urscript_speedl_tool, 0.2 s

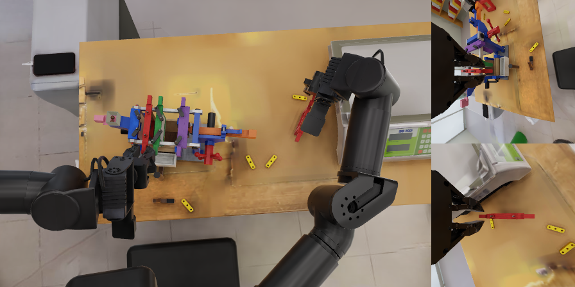R 288 1024 367, 10 97 24, -91 -1 41, 27. L -183 918 176, 3 87 50, -100 -1 7, 20. Camera 1113, 0 98 21, 100 0 0

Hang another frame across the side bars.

speedl(in_tool([0.001, 0.002, 0.006, 0.00, -0.01, -0.01]), a=5) # right
rq_move(255) # right
speedl(in_tool([0.000, 0.000, 0.000, 0.00, 0.00, 0.00]), a=5) # left
rq_move(203) # left
